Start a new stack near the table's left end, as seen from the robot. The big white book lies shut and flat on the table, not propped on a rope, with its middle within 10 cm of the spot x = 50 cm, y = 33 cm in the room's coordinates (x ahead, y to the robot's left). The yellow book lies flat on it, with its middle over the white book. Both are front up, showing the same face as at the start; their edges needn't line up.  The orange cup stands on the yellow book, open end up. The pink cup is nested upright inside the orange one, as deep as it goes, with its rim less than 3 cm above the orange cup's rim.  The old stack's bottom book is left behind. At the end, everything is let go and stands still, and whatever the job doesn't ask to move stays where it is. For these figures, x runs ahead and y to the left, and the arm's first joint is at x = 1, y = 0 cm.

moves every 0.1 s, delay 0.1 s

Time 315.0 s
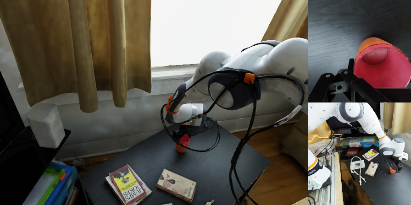C537 R551703428500600500411500454077e558550350

R486454487500499500490
R468454469499497500490
R453459452499495499490
R442469437499494498490
R439477430499494497490
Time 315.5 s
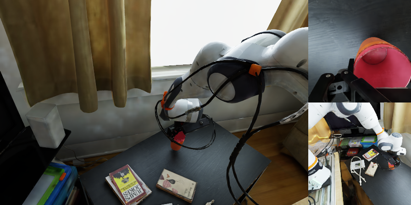C537 R536694421498600500413498451077e553544345

R440482429500494497490
R443482432500494497490
R445482436500494497490
R447481439500494497490
R449481443500493497490
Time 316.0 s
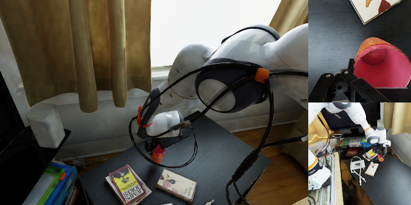C537 R508693396498600499417498445077e540539331

R451482446500493497490
R456483451500494497490
R460484456500494497490
R465485462500495497490
R467487467500495497490
